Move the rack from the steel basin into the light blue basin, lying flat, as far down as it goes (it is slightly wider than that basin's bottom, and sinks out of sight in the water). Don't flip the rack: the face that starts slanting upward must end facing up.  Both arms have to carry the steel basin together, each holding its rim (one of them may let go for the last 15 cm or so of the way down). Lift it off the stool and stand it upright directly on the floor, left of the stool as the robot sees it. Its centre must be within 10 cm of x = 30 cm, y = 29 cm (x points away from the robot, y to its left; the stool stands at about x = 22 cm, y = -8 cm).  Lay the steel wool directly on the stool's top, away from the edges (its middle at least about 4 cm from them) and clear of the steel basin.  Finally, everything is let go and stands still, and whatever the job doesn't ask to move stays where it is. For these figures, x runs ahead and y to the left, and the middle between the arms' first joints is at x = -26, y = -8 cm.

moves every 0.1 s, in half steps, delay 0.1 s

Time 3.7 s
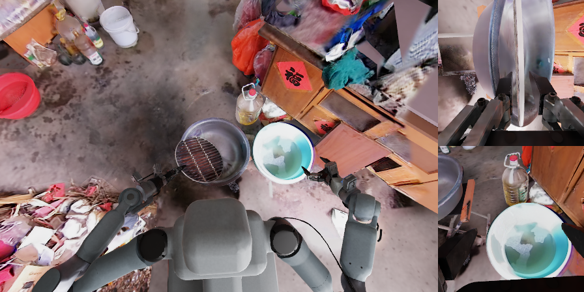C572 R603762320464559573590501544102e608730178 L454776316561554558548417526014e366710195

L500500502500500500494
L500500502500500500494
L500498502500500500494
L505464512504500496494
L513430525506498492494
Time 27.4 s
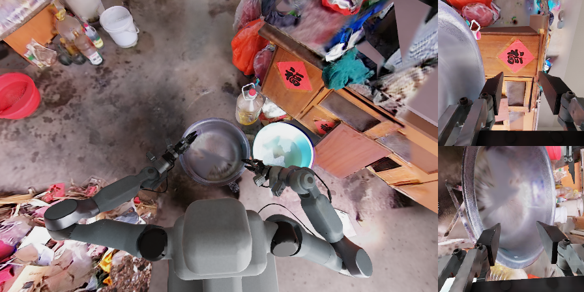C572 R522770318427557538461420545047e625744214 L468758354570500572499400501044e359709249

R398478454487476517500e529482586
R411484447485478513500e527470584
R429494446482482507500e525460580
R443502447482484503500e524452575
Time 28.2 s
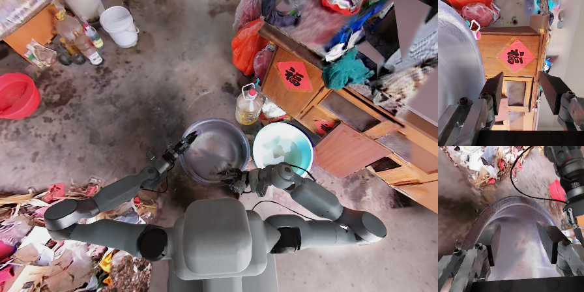C572 R495768300416553508460428557047e634728243 L468758354570500572499400501044e359709249

R519534481479508489500e509430521
R529536490481514487500e508432508
R534534498483516487500e504436498
R536530498483518489500e502442492
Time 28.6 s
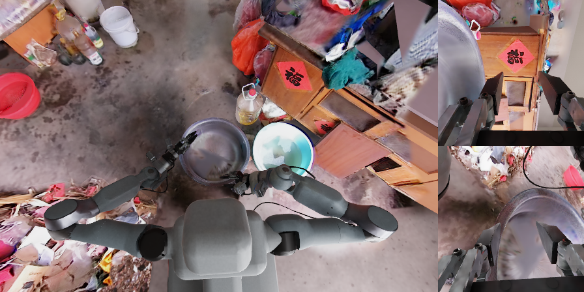C572 R500775297421561505460441570047e636714246 L468758354570500572499400501044e359709249

R540526506486520491500e501446484
R538522506488518491500e501454482
R534518506490516493500e499466482
R528514506492514496500e499474484
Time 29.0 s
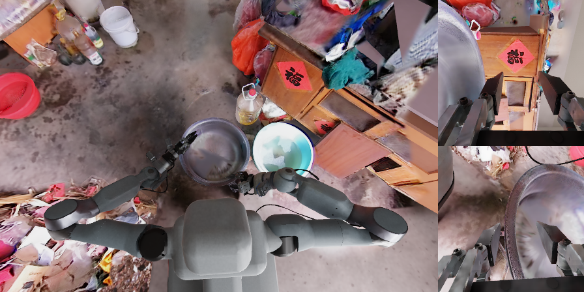C572 R507781298426566509466451580047e637704244 L468758354570500572499400501044e359709249

R522510505494512498500e499482486
R512506503496506498500e498490492
R504502500e500498498
hold
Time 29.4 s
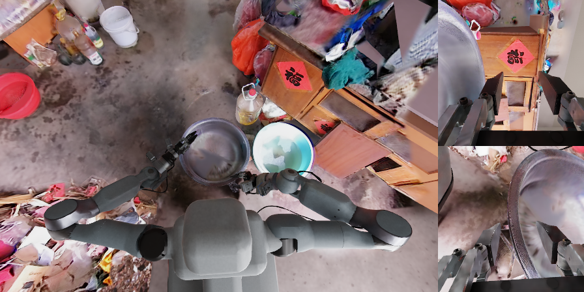C572 R511782299428568512471455584047e637700242 L468758354570500572499400501044e359709249

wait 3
Le500500502
L502502498500502502500e500496502
L504502496500504506500e500492500
L506504492500504508500e500488498
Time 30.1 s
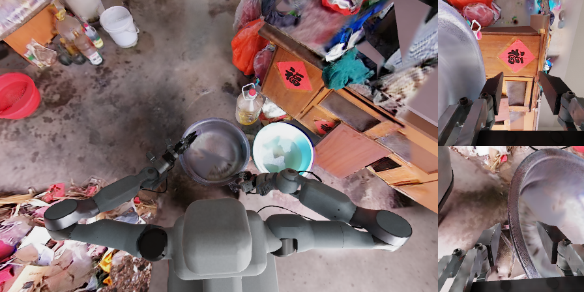C572 R511782299428569512470455584047e637700242 L469759354570501571500400502044e359709249

L507504490501506510500e500486498
L505508486499506514500e500482496
L503508486499506516500e498478492
L503508484499508516500e499478490
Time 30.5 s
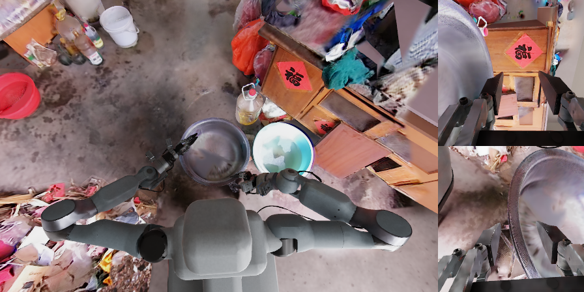C572 R511782299428569512470455584047e637700242 L469761352572508569509400502044e359706248

L499512484499508518500e499476490
L495514482501508520500e499474486
L493516480501506522500e499474482
L487518481499506524500e499474480
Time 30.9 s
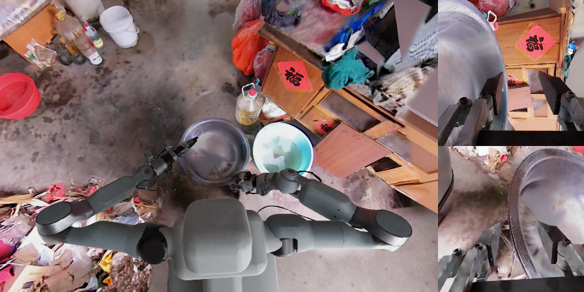C572 R511782299428569512470455584047e637700242 L469764348574518565523403501044e359701246

L483516481499506524500e499474476
L479516483501504524500e500478474
L477518481501504524500e500480472
L475518481499504524500e500482470
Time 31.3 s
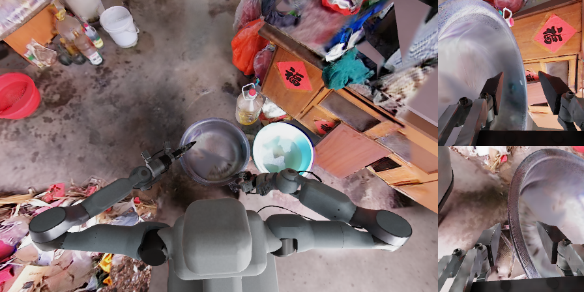C572 R511782299428569512470455584047e637700242 L465769344572532562540408501044e359696241

L469516484499502524500e500484468
L469514484501500524500e500488466
L469514484503500524500e500492466
L469514484501500524500e500496466
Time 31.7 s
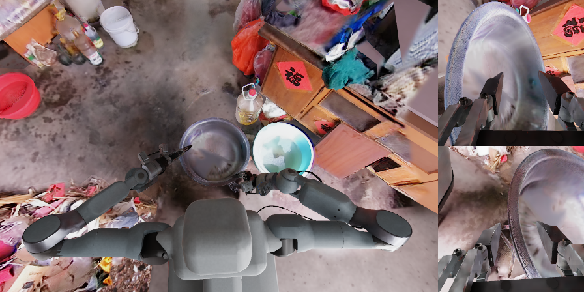C572 R511782299428569512470455584047e637700242 L459773341565545561556417501045e359693235

L467512488501500522500e500500466
L469508490503500522500e500502468
L471510490503500522500e500506470
L475506491501500520500e500508472
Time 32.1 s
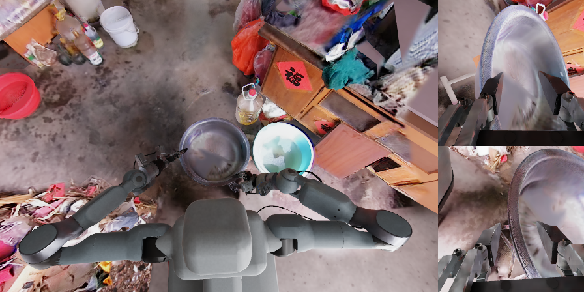C572 R511782299428569512470455584047e637700242 L452776338556555562570428501045e359693228

L475506491501498518500e502510472
L476502495503498516500e501512474
L478502493503500516500e501514478
L480500497503500516500e501514480
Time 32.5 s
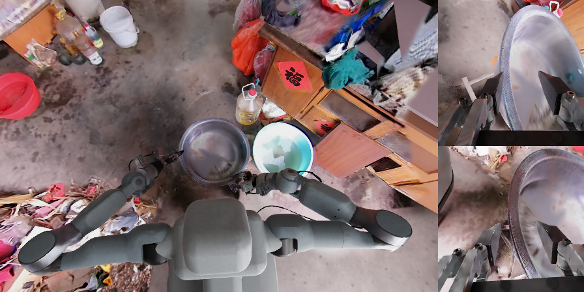C572 R511782299428569512470455584047e637700242 L446778336548562563579438501045e359696223

L482500497503500514500e501514484
L486500499503500512500e501514486
L486500499503498512500e501514490
L490498499503500512500e501512490
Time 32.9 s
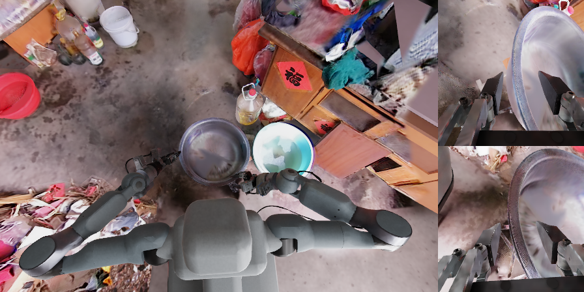C572 R511782299428569512470455584046e637700242 L442779336541565564585447500045e359698220

L492496500503500510500e500510492
L494496500504500508500e500508494
L496496500e500508494
L496498500502500504500e500506496
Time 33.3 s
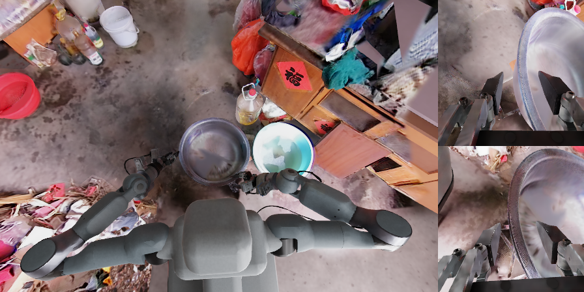C572 R511782299428569512470455584046e637700242 L440778336536566566588452499045e359700218

L496498502e500504498
Le500502500
hold
hold
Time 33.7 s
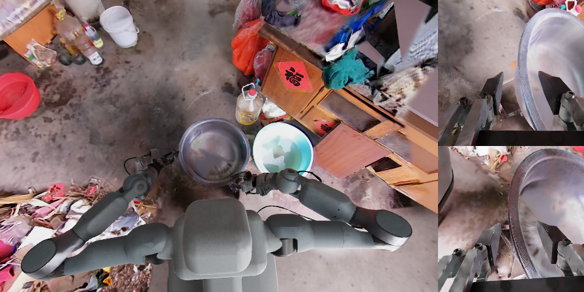C572 R511782299428569512470455584046e637701242 L440778336535566566589454499045e359701219

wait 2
R478518503 L511526511
R458536504 L523552519
R464528498 L519548513
R470526500500500502494 L513544513498498500495
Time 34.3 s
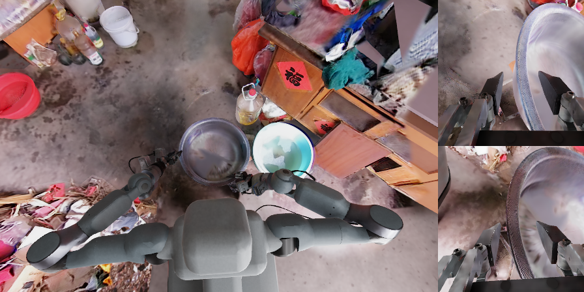C572 R506786299428568512470455584046e636710247 L443783338536566566589454498045e358706224

R470530504500502500494 L513542517500498500495
R468530500 L515544513
R478520501 L505532510
R490510499500500500460 L500518506498500500460
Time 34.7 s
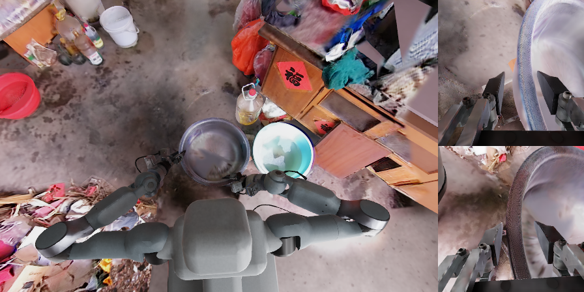C572 R500791299428568512471454584041e635721252 L447790341536566567589454499041e357712231

R500504500500500500460 L496506502498500500460
R502502500500500500471 L496504500500500500472
R502502502500500500491 L496502502500500502491
R502502502500500500495 L494502502500498502495
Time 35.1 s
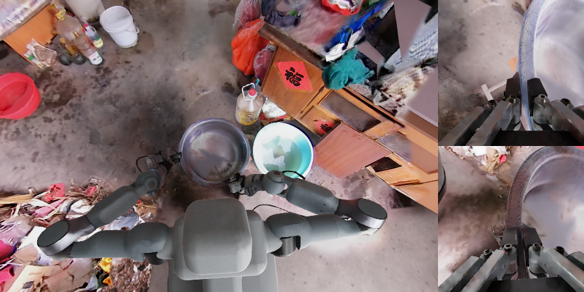C572 R499792299428568512471454584006e635723253 L447792341536566566588453499007e357714232

R502502502500500500495 L494502502500498502495
R504502502500500498495 L496502500500500500495
R504474502 L494474502
R502446502 L494446502
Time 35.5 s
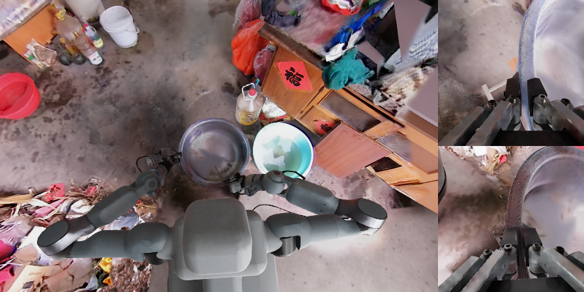C572 R499791299428568511471456585006e635722253 L447792341536567565588453499007e357713232

R501456510 L494450508
R501482510 L495476510
R502498504 L496496504
R504498504 L496498504
